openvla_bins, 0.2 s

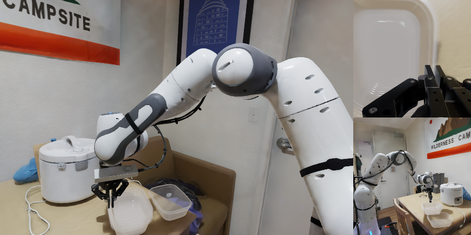R -247 324 694, -6 98 17, -90 2 -44, 9. Camera 548, 7 -98 -17

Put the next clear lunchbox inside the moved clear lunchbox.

129 124 127 128 128 128 0
